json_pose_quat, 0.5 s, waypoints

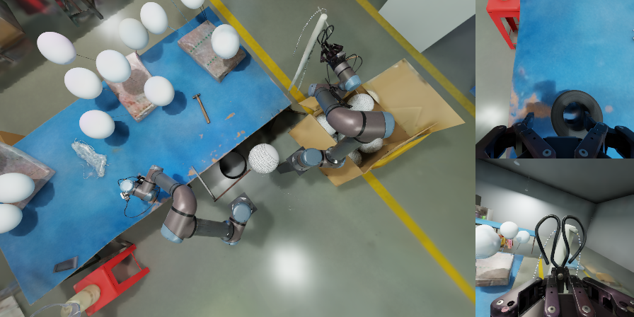R 479 -714 476, 96 -25 -15, -21 -95 25, 17. L 548 801 118, 2 28 -96, 100 -9 0, 88. Camera 134 157 1486, 12 -5 -99, -61 -79 -4
{"right": {"position": [0.479, -0.714, 0.476], "rotation": [0.165, 0.759, 0.002, 0.630], "gripper": 0.017}, "left": {"position": [0.548, 0.801, 0.118], "rotation": [0.095, -0.731, -0.668, -0.103], "gripper": 0.088}}

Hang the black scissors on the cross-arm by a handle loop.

{"right": {"position": [0.501, -0.722, 0.473], "rotation": [0.146, 0.758, 0.020, 0.635], "gripper": 0.000}, "left": {"position": [0.548, 0.800, 0.119], "rotation": [0.095, -0.730, -0.669, -0.103], "gripper": 0.087}}
